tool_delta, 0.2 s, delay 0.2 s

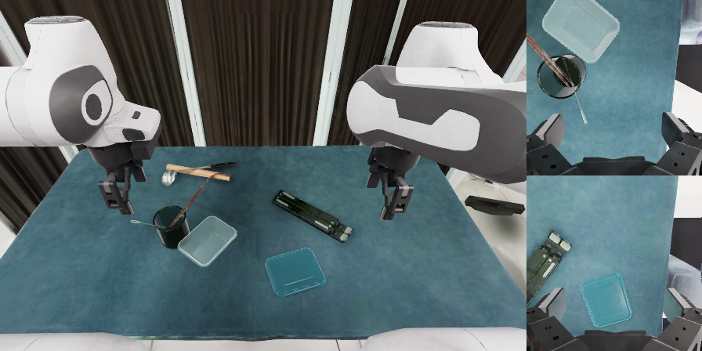R 233 458 403, -2 100 -5, 2 -5 -100, 85. L -265 447 411, 0 100 0, 3 0 -100, 85. Camera 752, 0 69 72, 100 1 0

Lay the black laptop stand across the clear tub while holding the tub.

R495481519501495508500 L498480518504504508455
